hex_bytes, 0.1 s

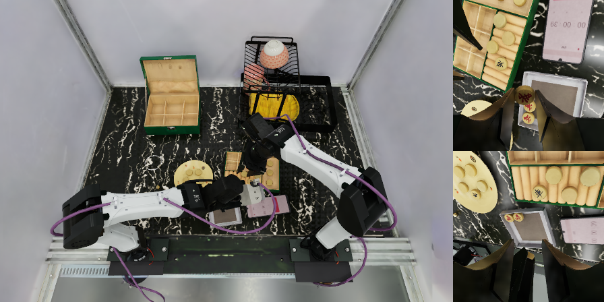R 48 811 395, -33 92 21, 91 37 -18, 35. L 18 839 324, 58 70 42, 23 36 -90, 25. Camera 950, -1 86 51, 100 1 0

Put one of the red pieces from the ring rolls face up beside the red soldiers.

7E18138756CB8A98389567C682B8647FB7C3829D4F
